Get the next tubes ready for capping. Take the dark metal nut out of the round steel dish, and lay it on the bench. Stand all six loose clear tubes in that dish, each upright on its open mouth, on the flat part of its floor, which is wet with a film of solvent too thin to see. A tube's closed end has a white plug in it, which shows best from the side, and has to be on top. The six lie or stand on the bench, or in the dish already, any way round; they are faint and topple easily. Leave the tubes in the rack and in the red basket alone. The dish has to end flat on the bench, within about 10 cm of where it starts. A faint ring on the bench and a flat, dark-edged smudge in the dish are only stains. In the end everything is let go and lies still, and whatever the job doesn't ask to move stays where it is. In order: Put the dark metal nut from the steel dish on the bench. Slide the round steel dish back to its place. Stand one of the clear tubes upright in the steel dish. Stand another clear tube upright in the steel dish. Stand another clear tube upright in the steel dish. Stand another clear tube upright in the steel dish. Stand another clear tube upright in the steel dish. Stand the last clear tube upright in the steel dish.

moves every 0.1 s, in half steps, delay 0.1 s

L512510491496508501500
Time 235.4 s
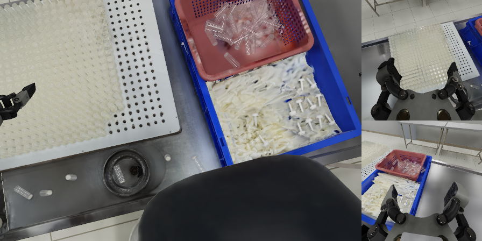C580 R603673317445524580582499557121e603698210 L407671301504557582600500495121e411683186

L525518481493516503500
L550538460487530505460e470466452
L572554445480542506460e459452439
L581570434475550509460
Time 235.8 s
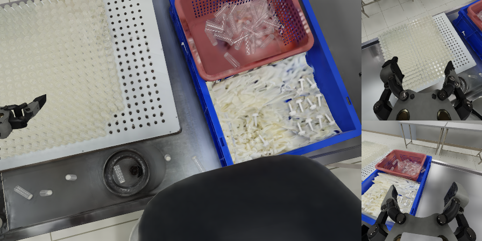C580 R603673317445524580582499557121e603698210 L415676296517563576598501478099e408679182

L588574432473552508460
L590576430475552511460e462444471
L589576432478552514470e454432477
L586582428478552517486
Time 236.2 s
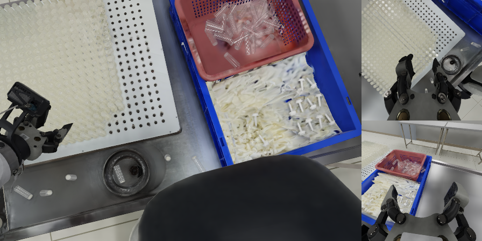C580 R603673317445524580582499557121e603698210 L433690282536576554582501443041e401671175

L588582430480552516500
L587582434483552519500e471464528
L585580435485550519500e476474542
L578578436487550520500
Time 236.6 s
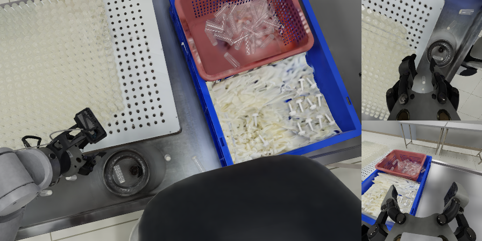C580 R603673317445524580582499557121e603698210 L451708268541587528556501417033e396664177

L577572444490546518500
L560550461493532513500e505518542
L543530475496522507500e494498534
L515514489499512504500
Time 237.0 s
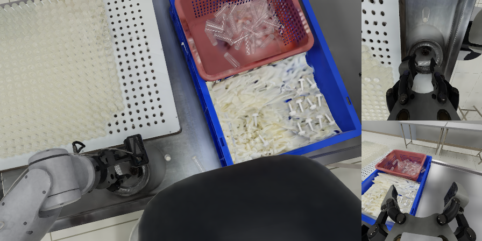C580 R603673317445524580582499557121e603698210 L464720258537592512532499405033e397667185

L505504497
hold
hold
L501508504
L503516503
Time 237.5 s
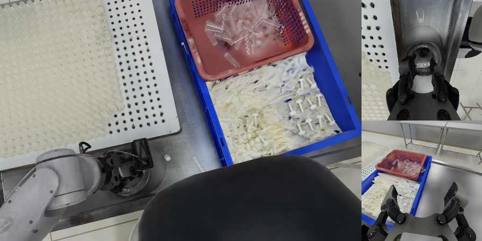C580 R603673317445524580582499557121e603698210 L466722257536593510527500404033e396667187

L510532500
L513546499e503504505
L511548496e501502506
L502542498
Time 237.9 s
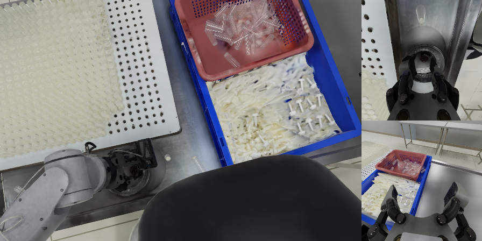C580 R603673317445524580582499557121e603698210 L467729258536593510527500404033e398668187

L504528499
L505518495
L503508497
L500502498
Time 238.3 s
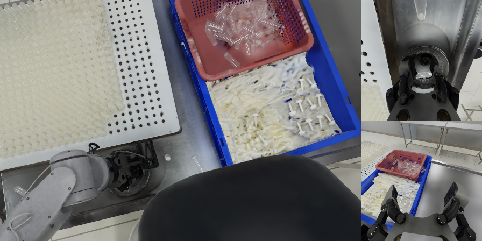C580 R603673317445524580582499557121e603698210 L468734258536593510527500404033e398669187

hold
hold
L502502498500500500480
L502502498500500500480
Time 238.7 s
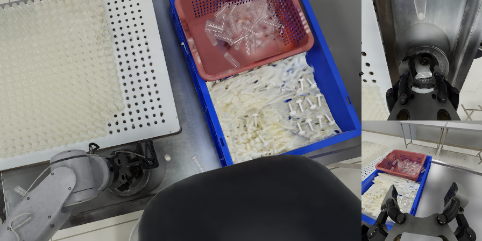C580 R603673317445524580582499557121e603698210 L468734258536593510527500404029e398669187

L500500498500500500488
L500500498500500500490
L500500498500500500490
L500500500500500500490
L500494500
L500486498
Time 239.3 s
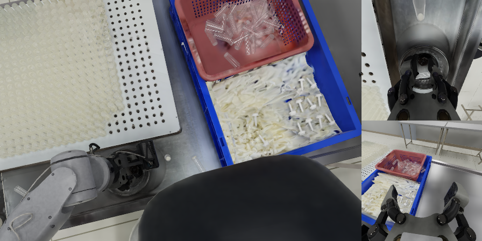C580 R603673317445524580582499557121e603698210 L468734257536593510527500404023e398669187

L491466494500514500490
L479452491502528500490
L455448483503554503490
L441452472502578502490e434352555
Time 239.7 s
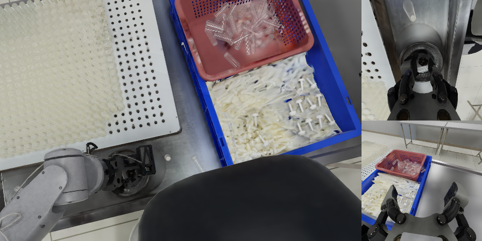C580 R603673317445524580582499557121e603698210 L466728254538593503510499400023e395663189

L420466482508576502490e431256587
L429482471501564504490e457270591
L399484448497588505490e483252593
L366500432496616507490e501274586
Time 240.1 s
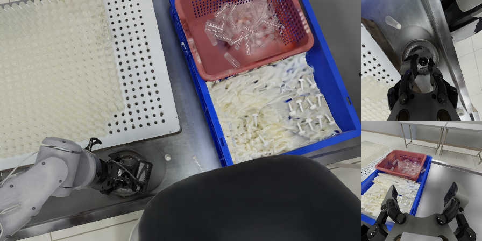C580 R603673317445524580582499557121e603698210 L465723252539592493474504403023e388645201

L331514414493642511490e517288588
L310534405492646519490e530312591
L300548397486648524490e544340594
L309550403483622529490e543376582
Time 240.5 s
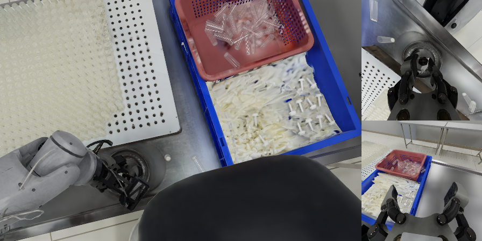C580 R603673317445524580582499557121e603698210 L463726250537592485435514425023e388628213

L330548420481592528490e540414567
L382532452487550522490e527450543
L457514490496510509490
L497504503
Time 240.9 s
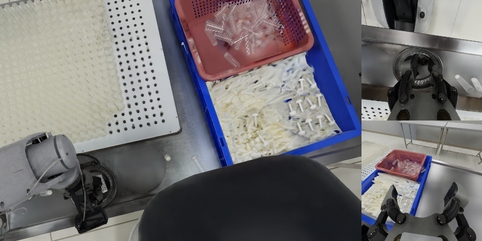C580 R603673317445524580582499557121e603698210 L441734238514593465407501463023e394615224

L497504503
L495504503
L495504503
L495504503
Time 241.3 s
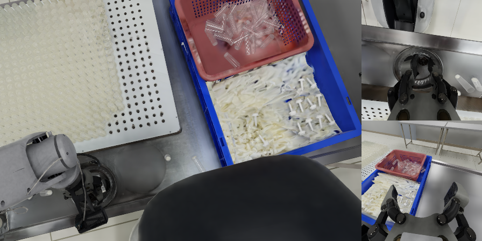C580 R603673317445524580582499557121e603698210 L441734238515593465407500463023e394614224

L495504503
L495504503
L495504503
L495504503
L495504503
L495504503
L495504503
L495504503
L495496503
L495490505
L495476505
L499464504
L499468506
L499478506e506472499
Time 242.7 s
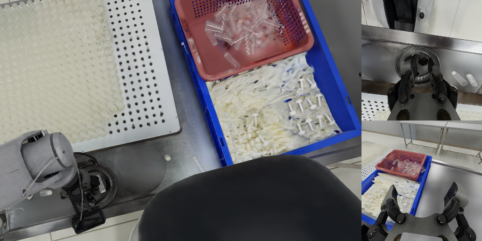C580 R603673317445524580582499557121e603698210 L440729238514593465407500463023e394612222

L497488503e507480504
L498494502
hold
hold
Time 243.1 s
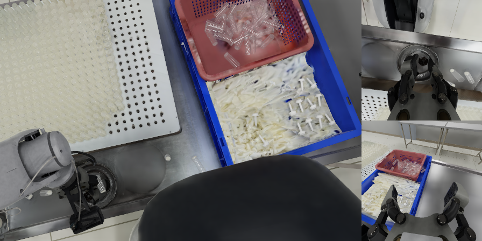C580 R603673317445524580582499557121e603698210 L440727239514593465407500463023e394609222

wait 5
L488500499505498503490
L474500496511498505490
L449502490521498509490
L429502486528496513490
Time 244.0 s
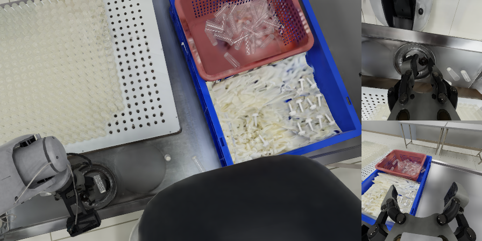C580 R603673317445524580582499557121e603698210 L435727238511595472407500462023e392608216

L432504484526494510490e479490405
L442510487523496507490e489492424
L461518491513498507490
L483524494505498503490
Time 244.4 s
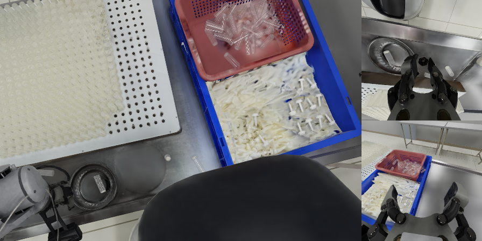C580 R603673317445524580582499557121e603698210 L422729236505599489408500460023e388607200

L492522498
L497518497
L502508502
L507504504e504494517
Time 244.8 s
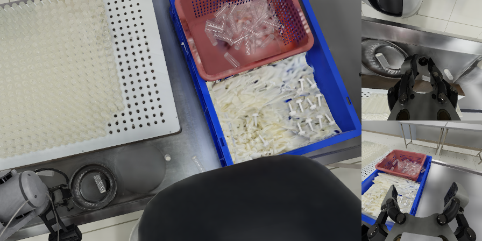C580 R603673317445524580582499557121e603698210 L421733236504599490409499459023e388609200

L518502510498500498490e507494532
L528500513495502497490
L539500519489502495490
L548502521483500494490
